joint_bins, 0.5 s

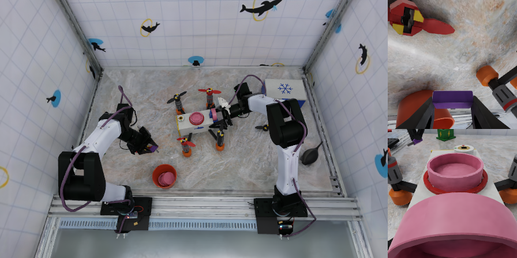R joints 16 125 81 -28 -71 -71, 366 -34 87, -17 93 -33, 98 17 -1, 74. L joints -3 81 50 -56 30 -42, 224 210 90, 2 -51 -86, 62 -67 41, 33. Camera -172 14 950, 49 2 -87, 1 -100 -2

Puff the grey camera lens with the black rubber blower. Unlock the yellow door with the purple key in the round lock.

128 128 129 128 129 128 92 120 128 138 142 136 178 0
